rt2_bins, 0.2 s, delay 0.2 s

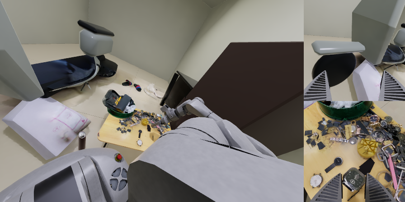R 180 -578 127, 32 6 -94, 7 -100 -4, 51. L 347 259 234, 94 -3 -34, 9 -94 32, 119. Base. Head -52 45. Camera 38 -29 653, 39 -77 -51, -66 -62 43

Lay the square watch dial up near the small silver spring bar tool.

0 97 145 106 128 138 127 154 128 128 128 128 128 128 2 128 128 128 128 128
